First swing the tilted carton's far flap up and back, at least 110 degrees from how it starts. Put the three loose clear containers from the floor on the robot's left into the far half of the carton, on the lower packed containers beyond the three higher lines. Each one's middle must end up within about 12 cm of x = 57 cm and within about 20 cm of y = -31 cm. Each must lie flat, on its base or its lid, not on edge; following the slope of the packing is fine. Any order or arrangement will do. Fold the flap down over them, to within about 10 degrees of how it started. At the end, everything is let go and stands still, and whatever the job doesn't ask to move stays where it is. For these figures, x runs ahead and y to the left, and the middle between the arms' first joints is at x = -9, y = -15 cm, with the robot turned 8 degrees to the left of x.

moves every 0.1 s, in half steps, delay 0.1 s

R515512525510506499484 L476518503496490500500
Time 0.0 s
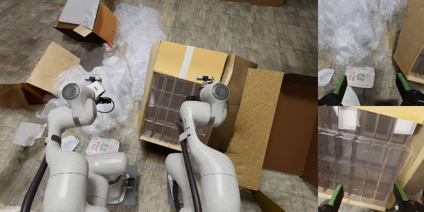C557 R562700390499588548600501499091e544656241 L419703388499589546600502499091e440657240

R529522547520510498484 L450534505494480499500
R543534568528516497470 L428550508490470499500
R552544575530518495481 L413556513490466499500
R557546578532520495468 L409560514490464499500
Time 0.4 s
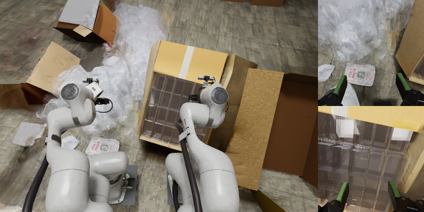C557 R565702397501582557600501496071e543654243 L414707388496590543600501507091e443655243

R557544580532520495476 L407560516490464499500
R557544580532520495470 L409560512490464499500
R557542580532520495481 L409558510490466499500
R557544582530520495468 L408558506490466499500
